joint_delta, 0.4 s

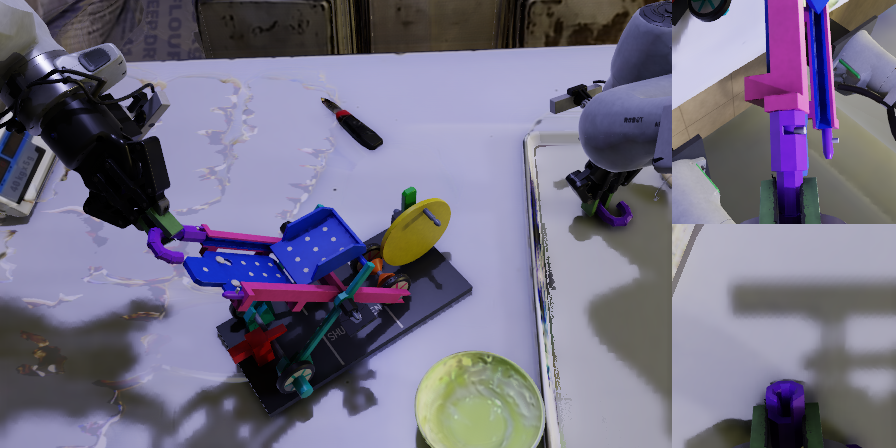R joints -21 51 30 -90 -30 135 -9, 700 -247 17, 3 5 -100, 49 -87 -3, 18. L joints 16 17 1 -105 -29 73 27, 435 298 274, -52 -65 -56, 15 -71 68, 13. Camera -8 13 846, 62 13 -78, 9 -99 -9

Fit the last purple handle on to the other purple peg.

R500501501501500500500482 L429382456426679642608487
